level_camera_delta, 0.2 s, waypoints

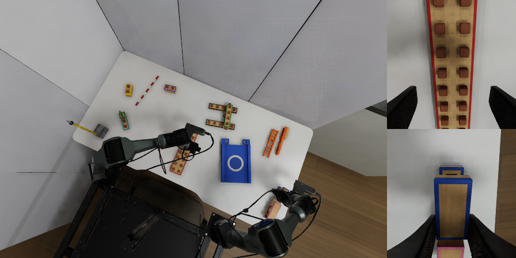R 426 1080 -93, 0 100 2, 86 1 -51, 31. L -45 1065 160, 0 100 1, 92 0 -40, 77. Camera 1151, 0 97 22, 100 0 0

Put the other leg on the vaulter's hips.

R493514497499500503469 L500500500499501499501
